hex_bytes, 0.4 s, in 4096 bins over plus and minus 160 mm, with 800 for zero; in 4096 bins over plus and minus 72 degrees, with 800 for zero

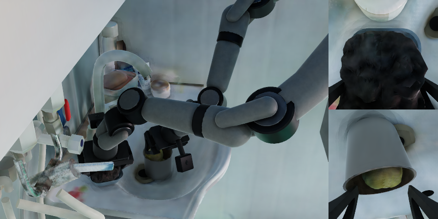R -20 733 916, -41 83 38, -81 -14 -56, 63. L -150 689 777, -13 94 31, 95 2 32, 80. Camera 830, 0 55 84, 100 0 0

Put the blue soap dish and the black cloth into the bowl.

5F875860085F7BE7FE4818018D57367FA7FE80841E
